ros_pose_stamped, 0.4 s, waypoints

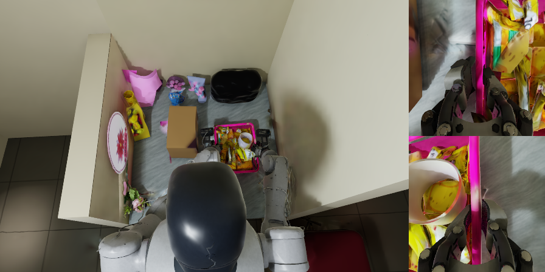R 509 -294 71, 67 18 -72, 0 -97 -24, 14. L 520 -77 72, 58 -18 -79, 0 -97 22, 10. Camera 34 -15 1384, 38 0 -92, -5 -100 -2
right_pose: {position: {x: 0.5090, y: -0.2944, z: 0.0713}, orientation: {x: -0.926, y: 0.043, z: -0.356, w: 0.115}}
right_gripper: {position: 0.0136}
left_pose: {position: {x: 0.5204, y: -0.0773, z: 0.0723}, orientation: {x: 0.946, y: 0.036, z: 0.304, w: 0.107}}
left_gripper: {position: 0.0104}

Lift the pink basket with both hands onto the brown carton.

right_pose: {position: {x: 0.5083, y: -0.2937, z: 0.0772}, orientation: {x: -0.926, y: 0.043, z: -0.356, w: 0.116}}
right_gripper: {position: 0.0000}
left_pose: {position: {x: 0.5200, y: -0.0781, z: 0.0775}, orientation: {x: 0.946, y: 0.036, z: 0.304, w: 0.107}}
left_gripper: {position: 0.0000}
